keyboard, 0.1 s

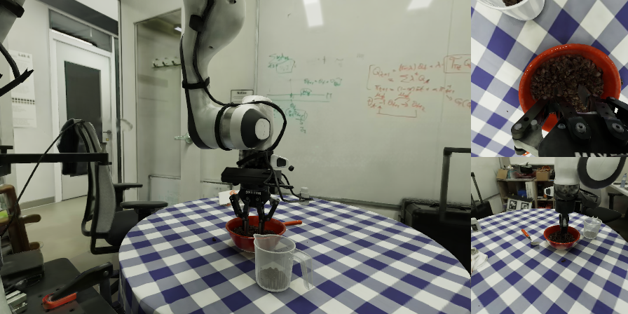R 52 253 636, -1 100 1, -95 -1 31, 34. Camera 298, 0 9 100, 100 -2 0

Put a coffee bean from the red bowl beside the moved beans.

> x1
